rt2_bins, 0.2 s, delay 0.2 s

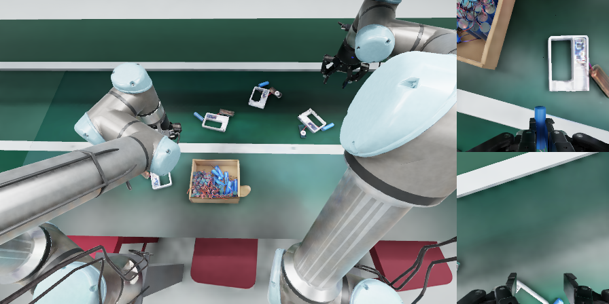R 663 -355 117, 0 0 -100, -29 -96 0, 60. L 426 215 71, -1 1 -100, -30 95 1, 13. Camera 79 -25 766, 42 4 -91, 5 -100 -2

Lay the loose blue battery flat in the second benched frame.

0 128 128 128 128 128 128 81 122 128 120 128 128 128 254
